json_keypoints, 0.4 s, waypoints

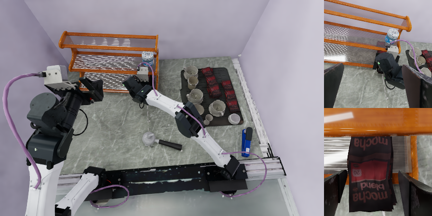R 498 80 65, 83 -14 -54, -15 -99 2, 78. L 276 245 442, 99 -15 -8, -13 -96 24, 88. Camera -100 17 957, 45 -3 -89, -7 -100 0
{"right": {"points": [398.1, 96.5, 129.9, 505.5, 128.3, 64.6, 490.5, 31.2, 66.4]}, "left": {"points": [157.7, 263.2, 452.2, 269.0, 193.3, 455.1, 282.8, 296.9, 429.6]}}

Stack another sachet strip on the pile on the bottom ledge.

{"right": {"points": [384.1, 85.4, 181.6, 492.7, 117.3, 118.3, 477.1, 20.4, 118.7]}, "left": {"points": [157.7, 263.2, 452.5, 269.0, 193.2, 455.5, 282.8, 296.8, 430.0]}}
